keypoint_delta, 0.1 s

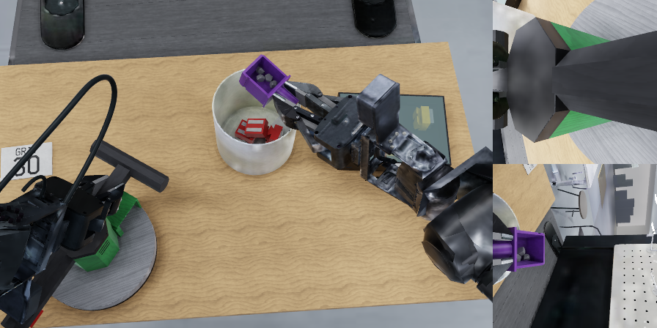R 59 708 396, -73 22 64, 66 1 75, 18. L -192 755 277, 34 74 58, -86 0 50, 20. Camera 895, 0 92 39, 100 0 0

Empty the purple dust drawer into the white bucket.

R498498503512498513488498486 L500500500518500490483500510
